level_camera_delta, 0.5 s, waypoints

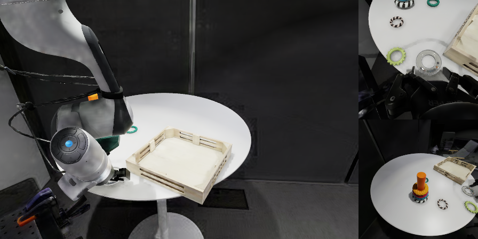R -239 517 525, -7 83 56, 99 2 10, 88. Camera 528, 0 48 88, 100 1 0

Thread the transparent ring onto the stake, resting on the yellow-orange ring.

R500499518502501498500
